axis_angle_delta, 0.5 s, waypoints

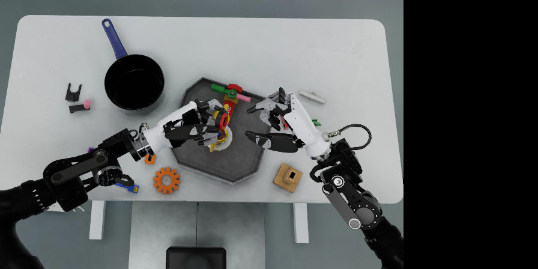R 372 -95 332, -24 95 20, 66 0 75, 42, tips -53 106 197, -55 183 186, -64 128 153, -84 130 144, -104 131 134. L 375 -41 325, -5 -71 71, 84 -41 -36, 34, tips 39 124 192, 43 184 194, 56 131 159, 76 135 150, 96 137 141. Camera 181 -6 993, 24 0 -97, 2 -100 0

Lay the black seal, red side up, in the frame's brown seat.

right position: 0.8 0.4 0.2; rotation: 0.33 0.63 0.70 28.3; gripper: 4.9; thumb: 0.0 0.0 0.0; index: 0.0 0.0 0.0
left position: -0.3 0.1 0.2; rotation: -0.19 0.91 -0.36 29.9; gripper: 0.0; thumb: 0.0 0.0 0.0
